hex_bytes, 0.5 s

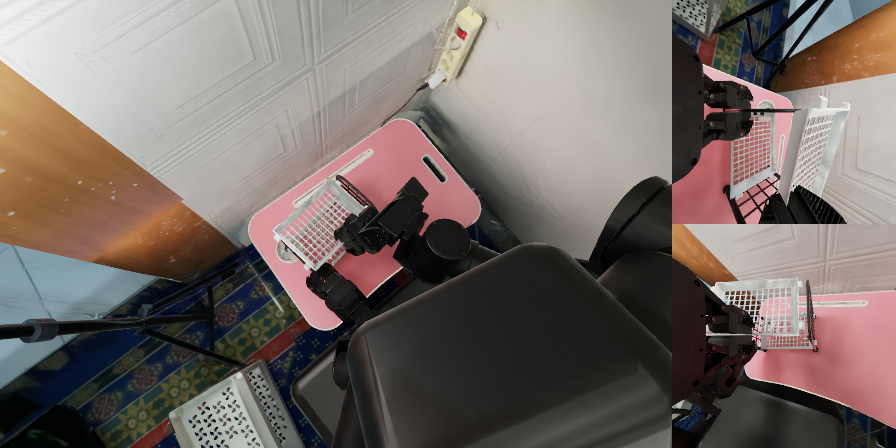R 13 926 174, -37 93 1, 65 27 -71, 2. L -60 1044 110, -55 65 53, 69 0 72, 5. Camera 1153, -1 97 23, 100 1 0

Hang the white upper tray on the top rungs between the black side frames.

80D80684E7FF7F97FFFFF800800800800800800FFF
